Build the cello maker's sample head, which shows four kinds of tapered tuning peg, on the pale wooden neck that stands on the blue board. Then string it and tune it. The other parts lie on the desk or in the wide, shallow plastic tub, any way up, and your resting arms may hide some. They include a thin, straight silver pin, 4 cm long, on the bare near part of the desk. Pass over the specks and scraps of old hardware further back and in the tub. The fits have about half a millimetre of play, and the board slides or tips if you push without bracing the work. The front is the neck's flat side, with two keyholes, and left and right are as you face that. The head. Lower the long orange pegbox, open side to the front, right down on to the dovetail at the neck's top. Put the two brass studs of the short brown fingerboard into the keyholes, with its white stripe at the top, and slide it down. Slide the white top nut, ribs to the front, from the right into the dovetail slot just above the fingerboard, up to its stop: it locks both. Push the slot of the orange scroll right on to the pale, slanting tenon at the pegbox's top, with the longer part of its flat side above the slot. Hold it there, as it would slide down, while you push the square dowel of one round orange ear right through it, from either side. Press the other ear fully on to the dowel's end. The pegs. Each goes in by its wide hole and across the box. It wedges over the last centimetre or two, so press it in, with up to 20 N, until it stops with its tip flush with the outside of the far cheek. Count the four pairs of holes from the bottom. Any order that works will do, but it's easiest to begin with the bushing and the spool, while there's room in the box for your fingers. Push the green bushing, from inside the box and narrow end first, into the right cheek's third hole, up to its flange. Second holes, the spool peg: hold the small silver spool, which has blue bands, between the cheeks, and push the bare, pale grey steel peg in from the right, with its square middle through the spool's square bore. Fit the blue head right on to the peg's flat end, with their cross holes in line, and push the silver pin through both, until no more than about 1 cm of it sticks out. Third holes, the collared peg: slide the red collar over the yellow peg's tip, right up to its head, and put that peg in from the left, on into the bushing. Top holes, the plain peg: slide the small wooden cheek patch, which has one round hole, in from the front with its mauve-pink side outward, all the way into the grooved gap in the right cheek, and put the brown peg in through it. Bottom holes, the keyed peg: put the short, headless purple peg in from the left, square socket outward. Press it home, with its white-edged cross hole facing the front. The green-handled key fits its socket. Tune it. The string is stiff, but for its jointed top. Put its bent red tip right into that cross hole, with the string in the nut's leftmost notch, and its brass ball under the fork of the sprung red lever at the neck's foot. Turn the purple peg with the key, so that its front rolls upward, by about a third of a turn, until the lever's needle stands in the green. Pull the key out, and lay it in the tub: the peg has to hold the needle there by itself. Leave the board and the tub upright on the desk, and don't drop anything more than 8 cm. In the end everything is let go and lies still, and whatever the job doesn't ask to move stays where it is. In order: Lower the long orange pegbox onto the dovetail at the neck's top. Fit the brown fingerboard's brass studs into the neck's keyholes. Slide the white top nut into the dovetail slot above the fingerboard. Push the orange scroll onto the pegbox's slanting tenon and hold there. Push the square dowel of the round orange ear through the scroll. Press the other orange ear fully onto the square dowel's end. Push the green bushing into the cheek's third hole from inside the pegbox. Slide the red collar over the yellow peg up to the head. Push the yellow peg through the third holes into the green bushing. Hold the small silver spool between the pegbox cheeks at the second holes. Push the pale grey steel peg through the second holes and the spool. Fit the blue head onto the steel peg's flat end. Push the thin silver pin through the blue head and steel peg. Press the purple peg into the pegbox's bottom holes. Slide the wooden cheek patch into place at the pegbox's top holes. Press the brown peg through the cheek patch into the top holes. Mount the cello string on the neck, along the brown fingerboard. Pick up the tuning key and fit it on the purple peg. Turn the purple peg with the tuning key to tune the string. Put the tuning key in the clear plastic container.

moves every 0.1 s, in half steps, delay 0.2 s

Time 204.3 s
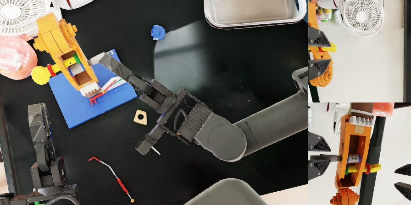C581 R472683303419478555509404475016e598669276 L440674276483477596511403478026e422663143

hold
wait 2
L498468499
L498438499
L500418500
L502420499
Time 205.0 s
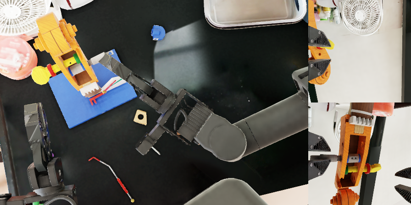C581 R472683303419478555509404475016e598669276 L439668275483477596510403478026e421661143

L500450500e497492497
L500480500e503502497
hold
hold
hold
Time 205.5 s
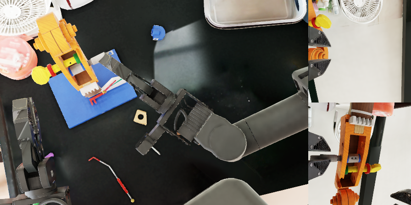C581 R472683303419478555509404475016e598669276 L440658275483476595510403477026e419659142

L505502504e506508500
L520504510496504493500e520522498
L538506518493508483500e534534492
L552500520491510476500e552546487
L563494521489514474500e570554482
L564490517487514473500e587554476
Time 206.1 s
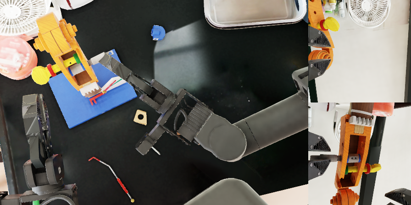C581 R472683303419478555509404475016e598669276 L445660278485482597502402482026e424663141

L554488508484512478500e602552473
L544488499481510482500e614544470
L524494489479506487500e620534470
L510504480476504495500e624522471
L497518470473500500500e623510475
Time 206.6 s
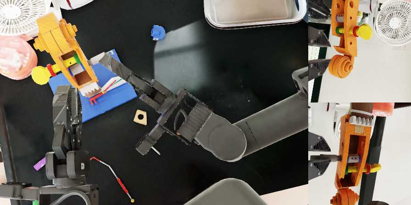C581 R472683303419478555509404475016e598669276 L461659281495500600482402500026e448676136

L484530462472496504500e615500479
L479536458471494506500e601492483
L477538459471494506500e585488490
L479532464478494504500e562490494
L484518476489496503500e537490495
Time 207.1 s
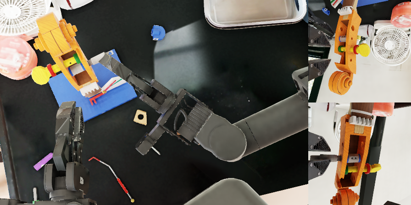C581 R472683303419478555509404475016e598669276 L460668272495529596483405528026e476677131

L493508489e516496496
hold
hold
hold
hold
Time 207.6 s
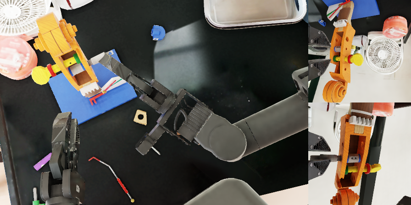C581 R472683303419478555509404475016e598669276 L458670269493534594484407532026e482677131

L489514522500500500480
L478530545500500500480
L472536556500500500485e433540548
L472536556e421532545
L477534556
L478530550
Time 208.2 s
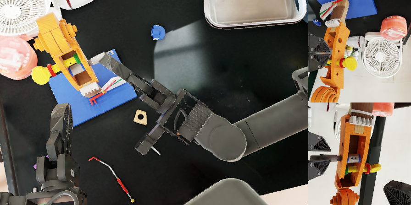C581 R472683303419478555509404475016e598669276 L454676277493534594483407532002e476682137

L483520535e456512528
L489514530e455508524
L495514530
L498510529
L495508522
